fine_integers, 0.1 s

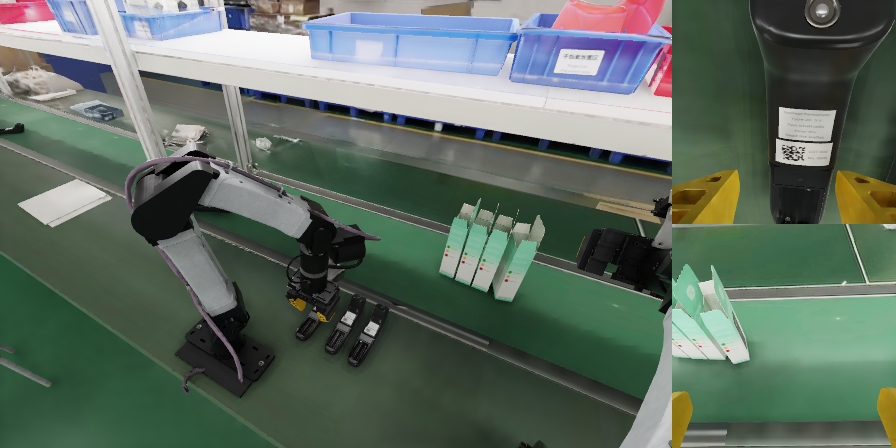R 274 -321 307, 84 2 -55, 1 -100 -2, 94. L 149 165 35, -4 5 -100, 0 -100 -5, 48. Camera -233 -110 636, 69 39 -61, 49 -87 0
27399,-32073,30674,-27385,28,-14846,9400,14943,16522,3526,-30902,-67,661,4762

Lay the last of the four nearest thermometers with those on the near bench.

27410,-32076,30682,-27384,17,-14854,9400,17295,17817,7523,-31189,708,-127,4818
